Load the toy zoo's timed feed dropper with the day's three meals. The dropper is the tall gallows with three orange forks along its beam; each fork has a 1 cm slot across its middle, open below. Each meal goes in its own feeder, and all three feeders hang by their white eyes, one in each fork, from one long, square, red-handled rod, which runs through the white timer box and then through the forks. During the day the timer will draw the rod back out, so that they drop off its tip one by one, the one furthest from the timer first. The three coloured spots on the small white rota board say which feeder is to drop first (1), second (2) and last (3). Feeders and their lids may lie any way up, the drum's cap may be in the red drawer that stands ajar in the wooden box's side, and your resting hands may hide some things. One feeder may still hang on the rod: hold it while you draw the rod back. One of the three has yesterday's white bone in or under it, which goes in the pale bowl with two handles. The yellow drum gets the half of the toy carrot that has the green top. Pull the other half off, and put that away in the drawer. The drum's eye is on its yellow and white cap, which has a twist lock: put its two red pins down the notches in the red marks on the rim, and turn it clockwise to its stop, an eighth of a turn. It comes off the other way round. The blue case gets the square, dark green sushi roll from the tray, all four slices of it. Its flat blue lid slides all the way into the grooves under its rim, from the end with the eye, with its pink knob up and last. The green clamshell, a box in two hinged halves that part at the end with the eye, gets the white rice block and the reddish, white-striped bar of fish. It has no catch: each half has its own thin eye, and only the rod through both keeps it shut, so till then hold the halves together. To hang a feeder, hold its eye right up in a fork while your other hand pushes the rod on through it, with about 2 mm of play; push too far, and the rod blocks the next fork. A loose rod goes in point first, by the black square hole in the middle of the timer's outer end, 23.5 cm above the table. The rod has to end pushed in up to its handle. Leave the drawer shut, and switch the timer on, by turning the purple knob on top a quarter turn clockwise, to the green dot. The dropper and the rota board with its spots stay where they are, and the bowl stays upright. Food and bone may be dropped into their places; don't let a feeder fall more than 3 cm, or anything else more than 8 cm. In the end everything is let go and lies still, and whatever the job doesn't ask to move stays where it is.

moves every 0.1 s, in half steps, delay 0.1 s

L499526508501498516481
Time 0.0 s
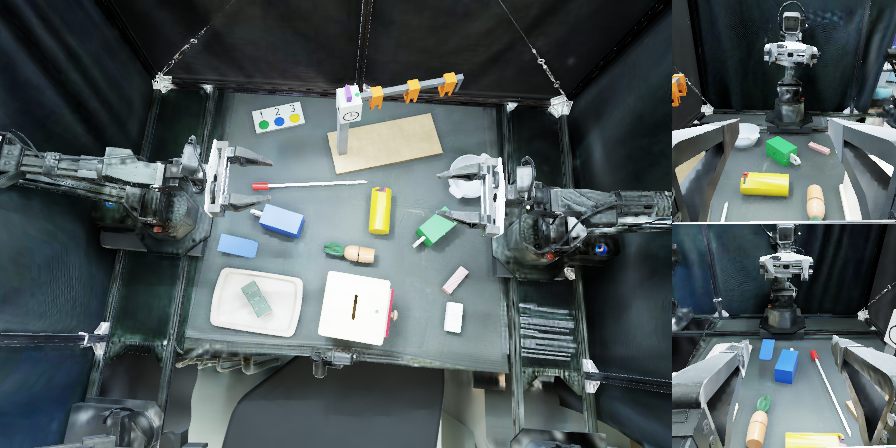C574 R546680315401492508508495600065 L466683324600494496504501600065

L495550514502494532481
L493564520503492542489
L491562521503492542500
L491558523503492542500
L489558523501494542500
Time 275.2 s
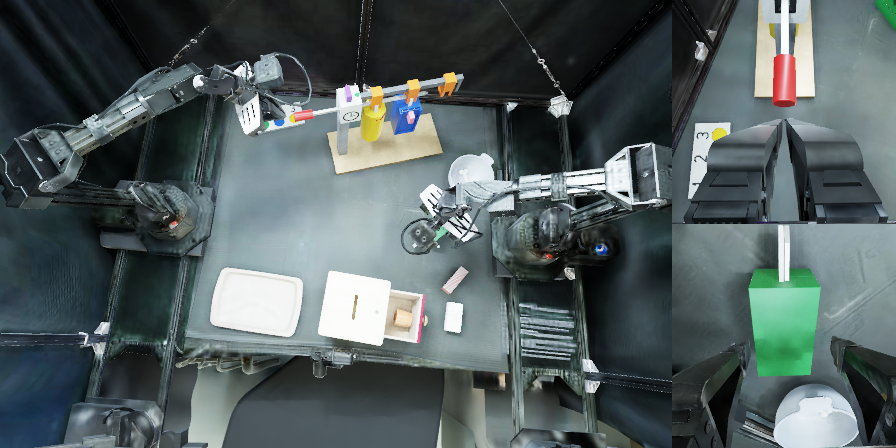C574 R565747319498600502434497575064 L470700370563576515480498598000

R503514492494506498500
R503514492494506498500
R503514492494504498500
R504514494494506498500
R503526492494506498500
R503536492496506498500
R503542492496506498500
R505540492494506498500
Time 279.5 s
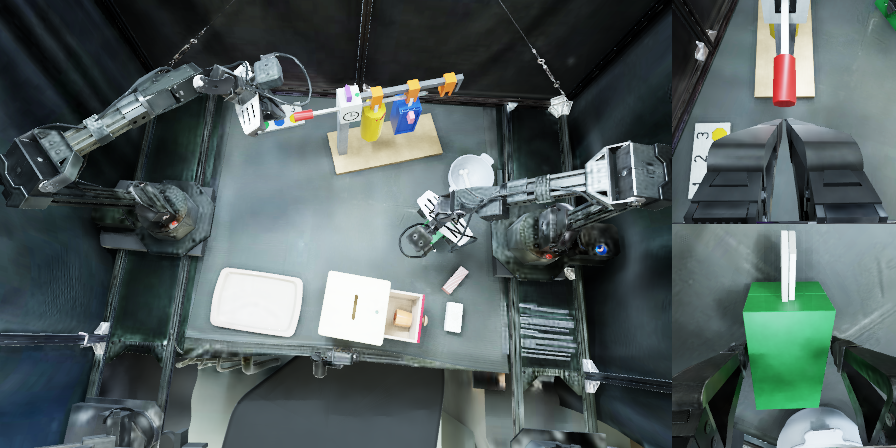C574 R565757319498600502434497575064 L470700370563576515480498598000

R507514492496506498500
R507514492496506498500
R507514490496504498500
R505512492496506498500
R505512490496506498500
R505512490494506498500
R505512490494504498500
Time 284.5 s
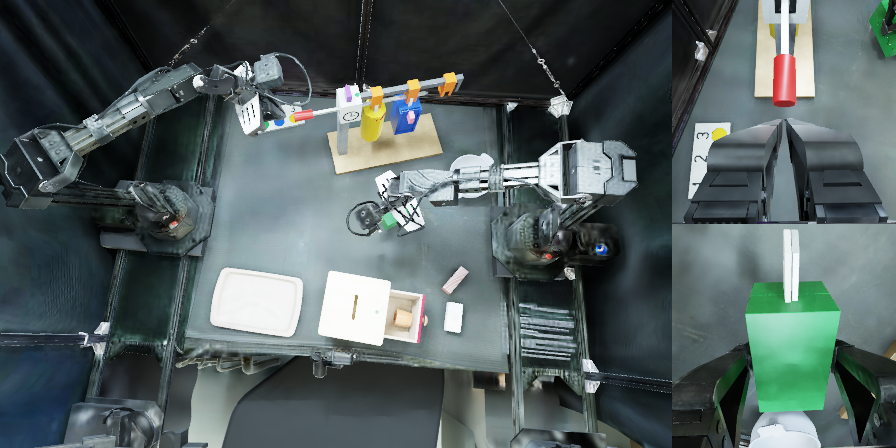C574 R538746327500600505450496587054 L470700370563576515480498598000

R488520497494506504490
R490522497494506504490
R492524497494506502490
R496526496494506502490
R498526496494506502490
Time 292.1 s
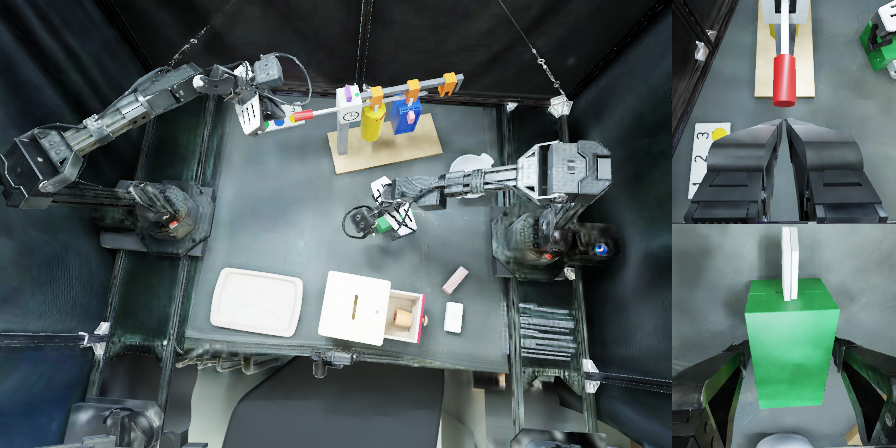C574 R536757327503600506452496588064 L470700370563576515480498598000

R491496483508502467500
R489496485510502467500
R491498487510504467500
R493500486510504467500
R493502486508504467500
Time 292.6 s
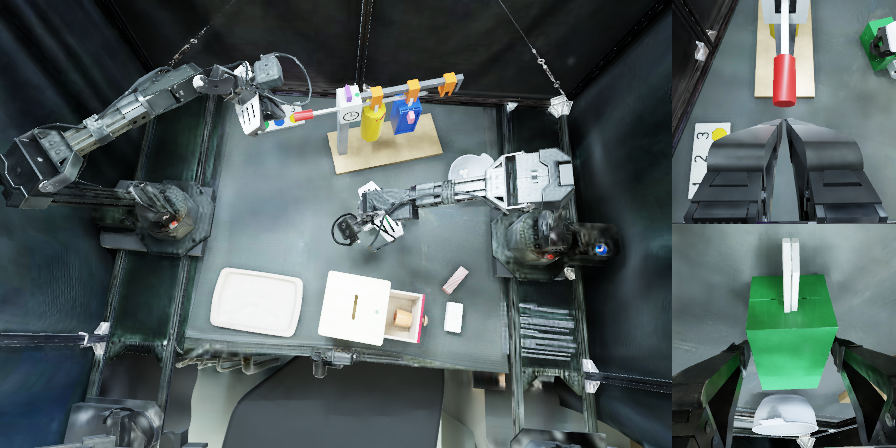C574 R536754327529594516452500588064 L470700370563576515480498598000

R493502486508502467500
R493502488510502467500
R495504488505502480500
R495506488499504492500
R495508488
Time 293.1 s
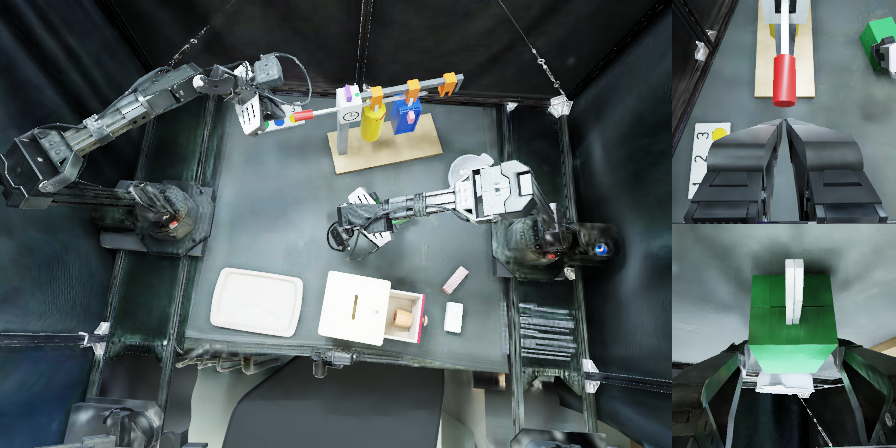C574 R535753326550583524453503588064 L470700370563576515480498598000

R495510490
R495508490
R497508490
R497508490
R497508490
R497508490
R497508490
R497508490
R497508490
R497506492
R497506492
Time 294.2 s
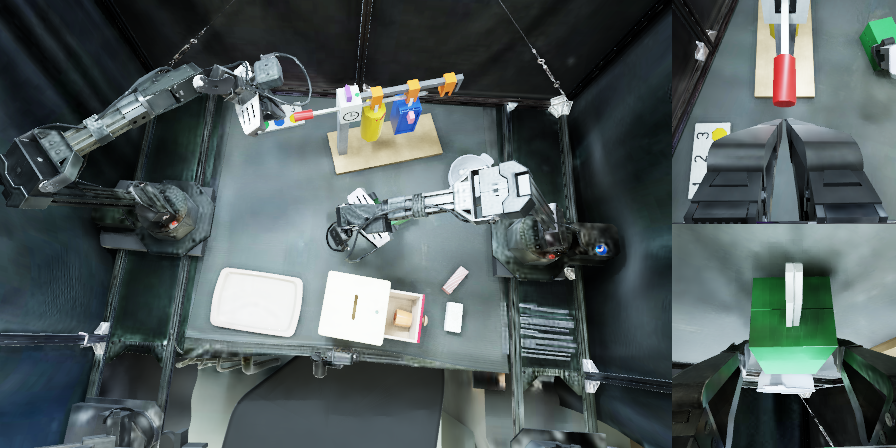C574 R535754326550583524453503588064 L470700370563576515480498598000

R497506492
R497506492
R497506492
R498506494
R498502498
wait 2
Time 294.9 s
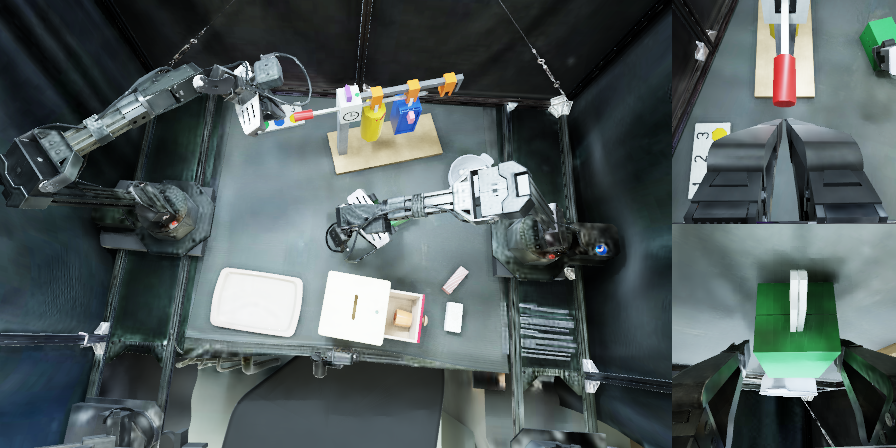C574 R535754325550584522454504589064 L470700370563576515480498598000

hold
R500502500500500500495
R500502500500500500495
R502500500500500500492
R500500500500500500492
R500500500500500500492
R502500500500500500492
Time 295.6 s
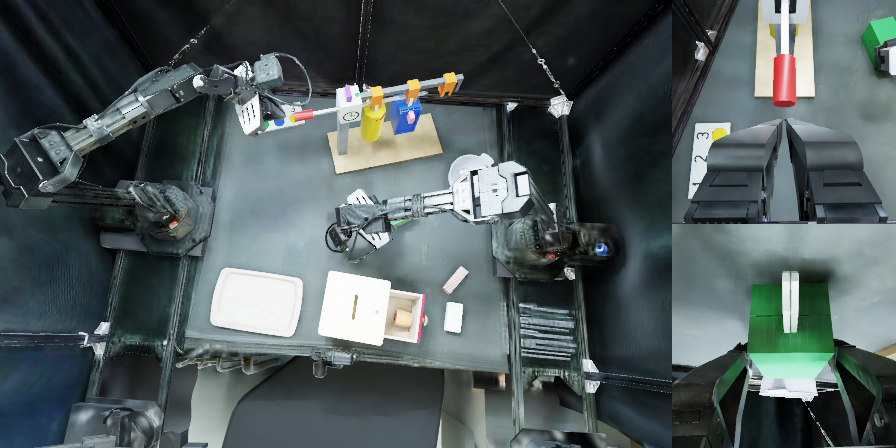C574 R535754325549584522454504589055 L470700370563576515480498598000

R502500500500500500495
R500500500500500500495
R502494502501496508506
R502488504501494516500
R504480504494496526500
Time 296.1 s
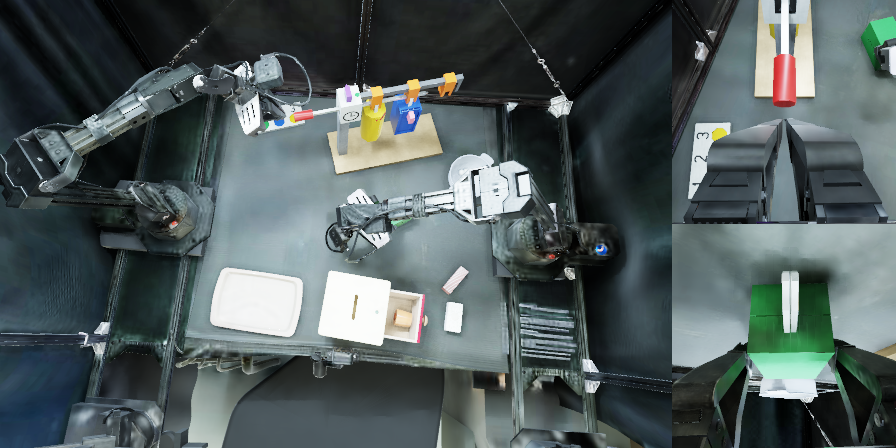C574 R535754325548585522453503588055 L470700370563576515480498598000

R506472504486498535500
R508468505480500539500
R513470511479500541500
R515474513479502541500
R515474511480502539500
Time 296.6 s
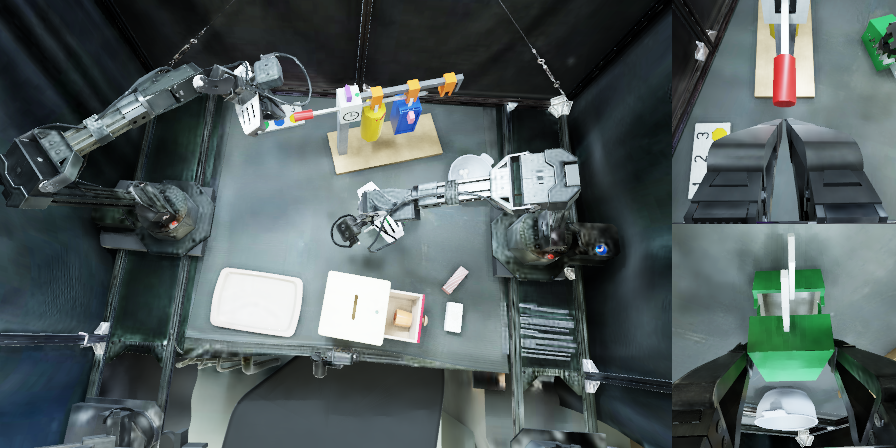C574 R535750325523597513451500587054 L470700370563576515480498598000

R515476511480502539500
R517478511478502539500
R517480511478502539500
R519484511478502539500
R521486511480502539500
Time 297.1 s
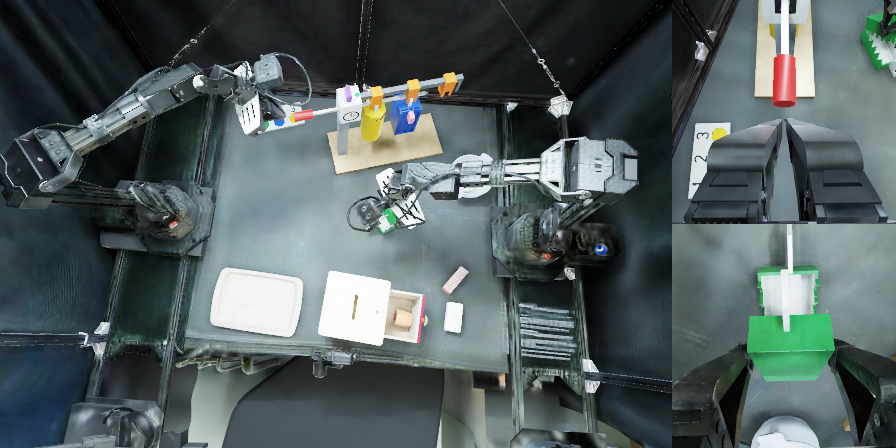C574 R538746327494600497450500587054 L470700370563576515480498598000

R521486509478504539500
R521488511478506539500
R521490511478506539500
R519492513478506539500
R521494511476508538500
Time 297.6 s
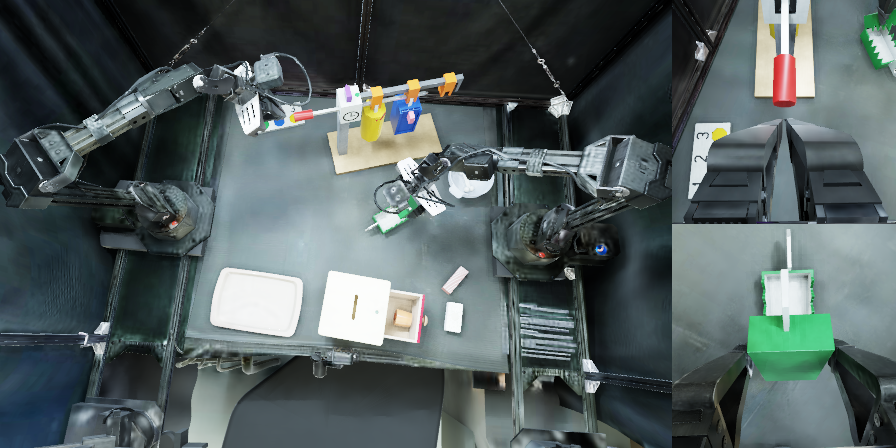C574 R541743329465592482449497586054 L470700370563576515480498598000

R521496511476508538500
R521498511474508538500
R521498511474508538500
R523500511472508536500
R523504509474508534500
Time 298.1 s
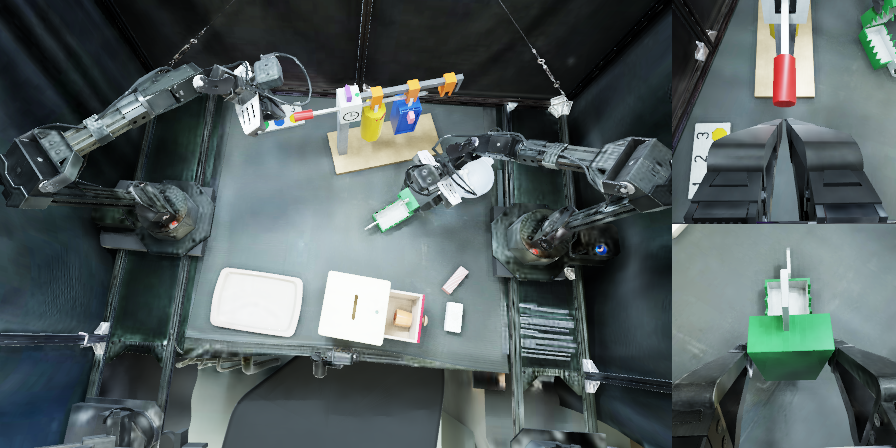C574 R545741331440573469449494586054 L470700370563576515480498598000

R520506507476508530500
R516506505477506523500
R516508503479504521500
R516508503479504523500
R518508501479504523500
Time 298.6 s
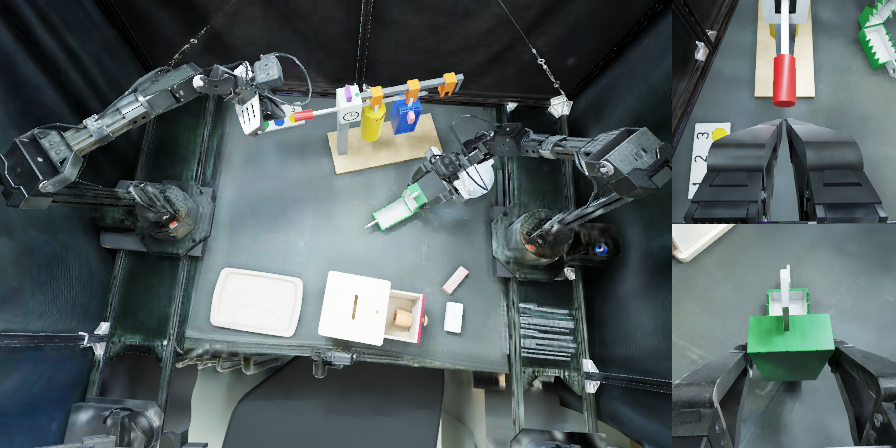C574 R548741333425554461451494587054 L470700370563576515480498598000

R514506499483504515500
R510506495488504507500
R506506494492502501500
R506506494494502498500
R506506496494502498500
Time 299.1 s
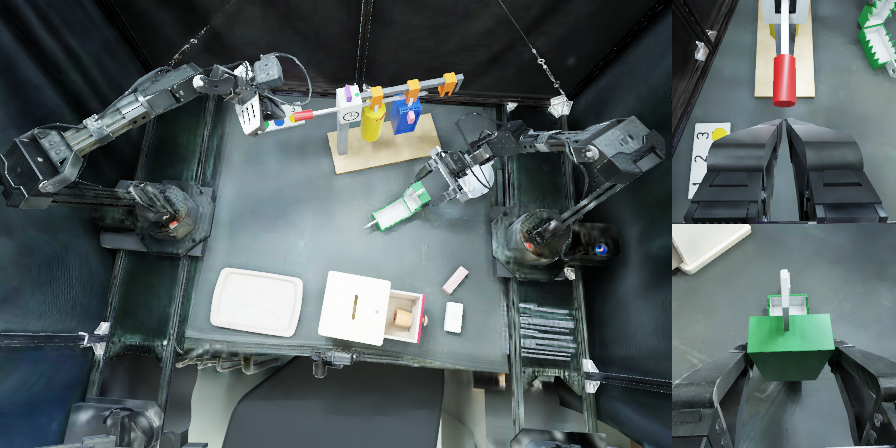C574 R549741334421545459452495588054 L470700370563576515480498598000

R506506494494502498500
R506506494
R506506494494502498500
R506506496
R506506496
R506506494
R506506494
R506506496
R506506494
R506506494494502498514
R506506494494502498511
R506506496494502498507
R506506496
R506506494
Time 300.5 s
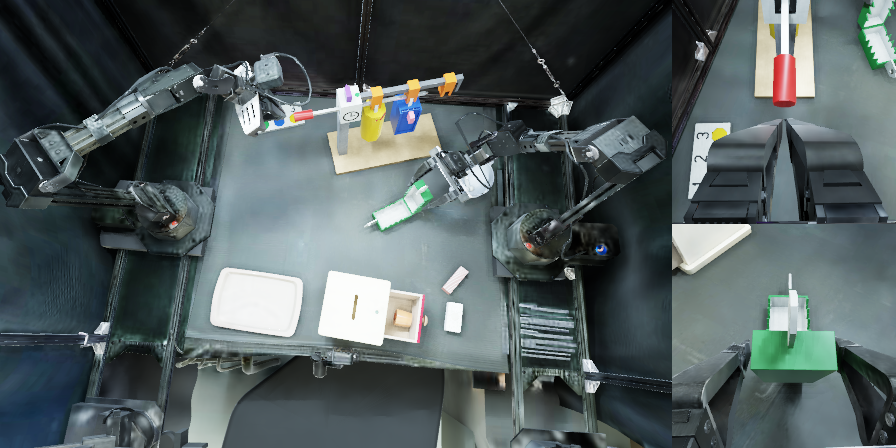C574 R549741334421545459452495588064 L470700370563576515480498598000

R506506494
R522498503
R537488510
R547480519
R549476521
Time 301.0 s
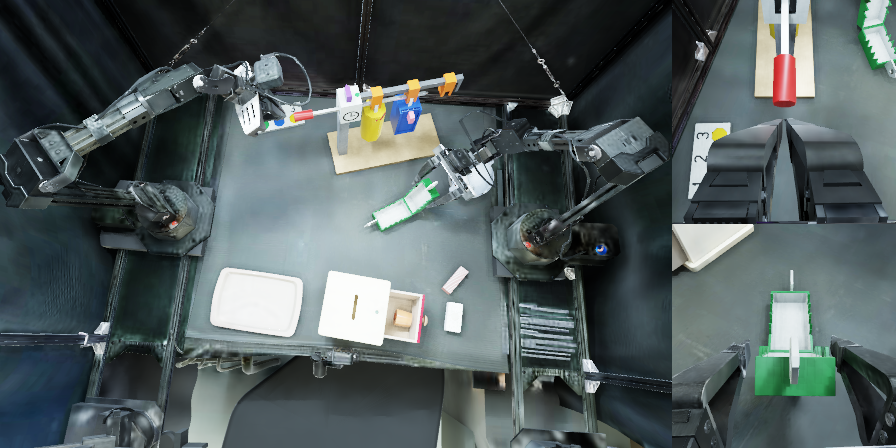C574 R553740335421545458452496588064 L470700370563576515480498598000

R539476518498500500500
R531476514
R519460509506494498500
R510444507512492495500
R495428490520484493500
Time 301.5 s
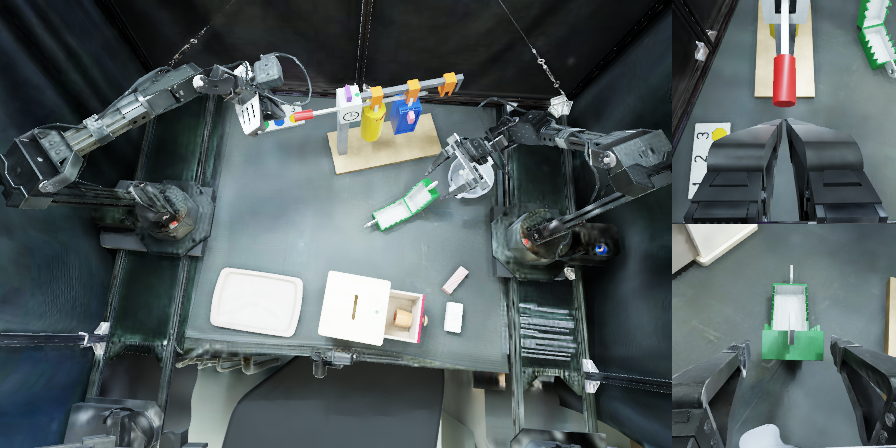C574 R560733339422547458450495587064 L470700370563576515480498598000

R486422473521478489500
R478428439523472483500
R477436419521470481500
R482458411517472481500
R490478412515476481500
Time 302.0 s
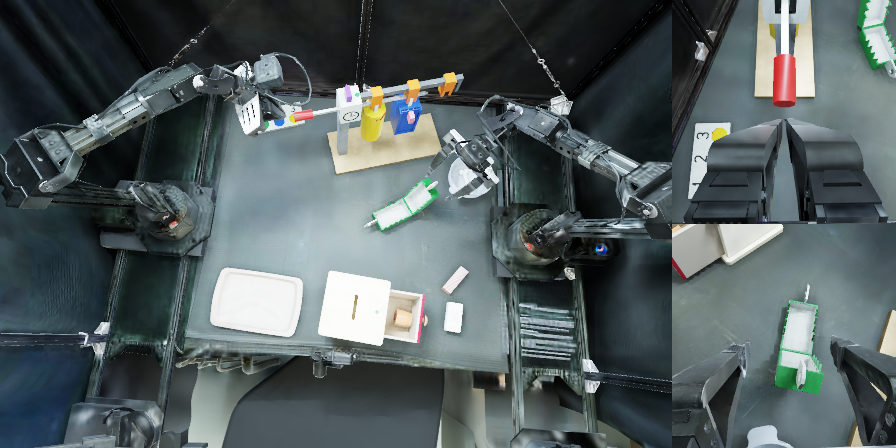C574 R556717329436563455436488576064 L470700370563576515480498598000

R495490418513480479500
R499504420511482479500
R505518422509482477500
R507526421509482477500
R511534425511482477500
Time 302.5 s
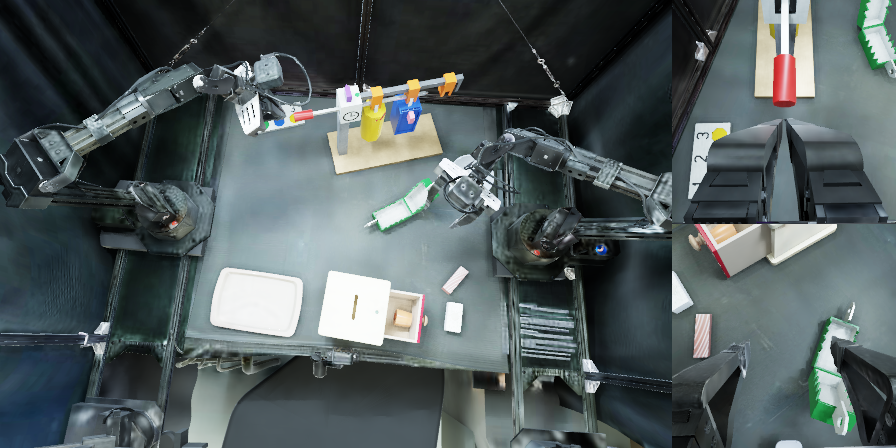C574 R556716311454576454423493564064 L470700370563576515480498598000

R515542427511480479500
R521550426511480477500
R517538451507488484500
R519544455507488484500
R525552450511486483500
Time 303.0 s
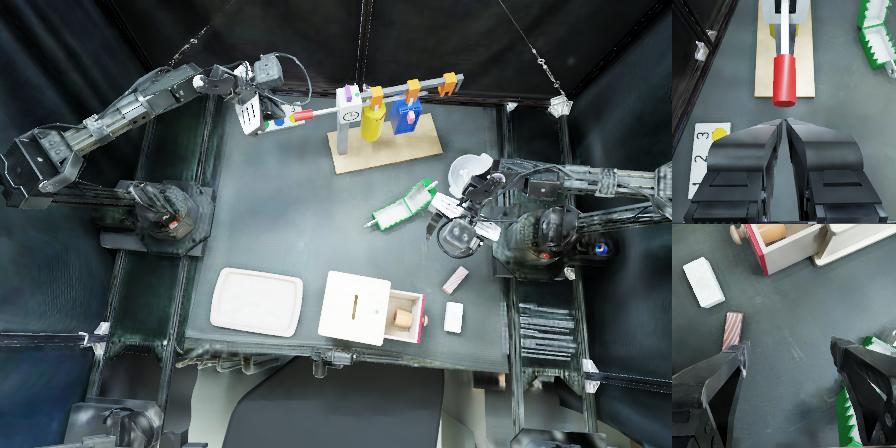C574 R559722297470584456415497553064 L470700370563576515480498598000

R532562436513482479500
R523548452509486485500
R525550458511486487500
R529554454513484487500
R536562440515478485500
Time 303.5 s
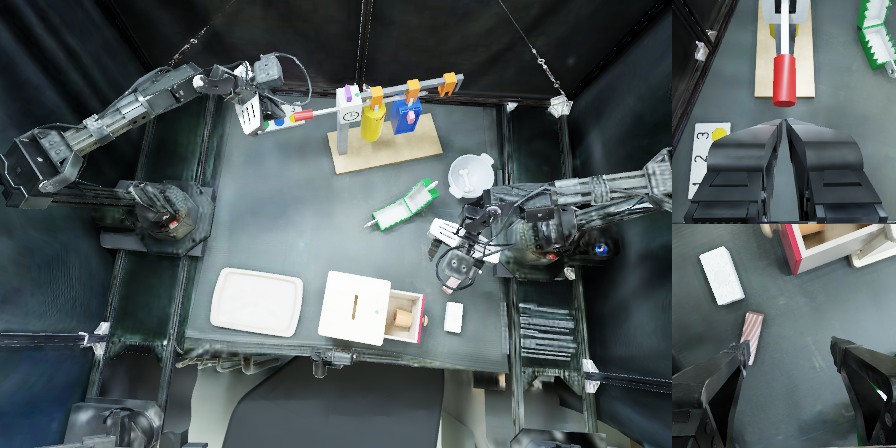C574 R563731286481590461410500544064 L470700370563576515480498598000

R529548458511484487500
R529546458511484491500
R533550454514482493500
R538556441516476495500
R532544460512482495500
